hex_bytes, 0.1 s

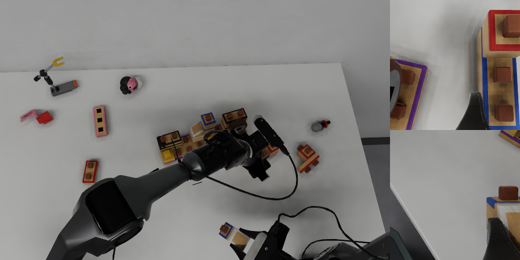R 100 709 77, -59 62 52, 55 -17 82, 31. L 166 784 296, 45 86 26, 52 -1 -85, 55. Camera 853, 0 90 43, 100 -1 0

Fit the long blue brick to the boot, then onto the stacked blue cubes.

800800800800800800CEC7FF808826800800800737
